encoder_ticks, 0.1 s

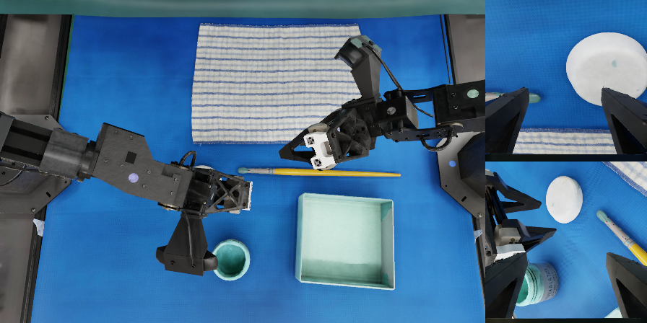R joints -1 -14 42 9 13 51, 1 -62 168, -1 75 -66, 50 -56 -66, 59. L joints -12 11 19 7 54 79, -62 73 67, 9 -12 -99, 10 99 -11, 53. Camera -137 12 666, 22 2 -98, 1 -100 -1
2037,1891,2529,2147,2194,2625,59,1908,2176,2265,2130,2663,2952,53

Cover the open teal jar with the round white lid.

2030,1984,2426,2141,2289,2763,59,1876,2154,2329,2143,2653,3057,55
